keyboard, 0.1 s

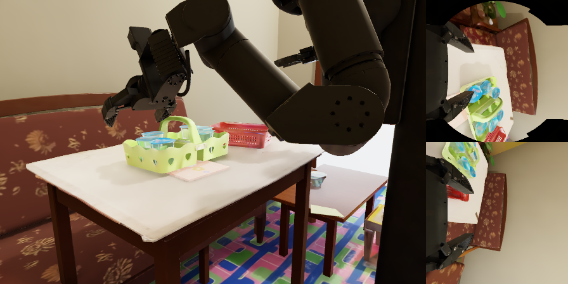R 243 -13 1239, -85 27 44, 46 -1 89, 108. L -193 122 719, -46 59 66, 82 1 57, 108. Camera 272, 0 23 97, 100 1 0

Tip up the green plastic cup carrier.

R> a5 f2 s4 k1 e1 l1 L> d1 e1
